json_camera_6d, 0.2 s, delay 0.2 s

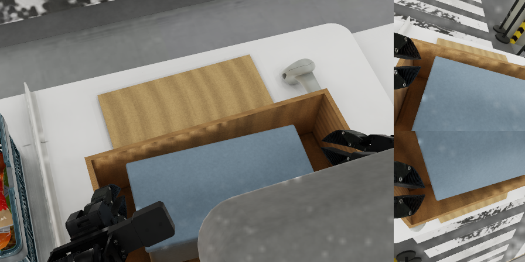R 239 26 1029, -46 -16 87, 7 -99 -14, 10. L -138 112 974, 4 -27 96, 41 88 23, 11. Camera 1069, 0 -53 -85
{"right": {"position": [0.239, 0.026, 1.029], "rotation": [-0.883, -0.002, -0.470, 0.075, -0.988, -0.138], "gripper": 0.010}, "left": {"position": [-0.138, 0.112, 0.974], "rotation": [0.911, -0.383, -0.151, 0.410, 0.882, 0.233], "gripper": 0.011}}

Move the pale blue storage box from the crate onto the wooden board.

{"right": {"position": [0.239, 0.064, 1.069], "rotation": [-0.867, -0.029, -0.498, 0.100, -0.988, -0.116], "gripper": 0.009}, "left": {"position": [-0.126, 0.146, 1.011], "rotation": [0.928, -0.359, -0.102, 0.373, 0.896, 0.242], "gripper": 0.010}}
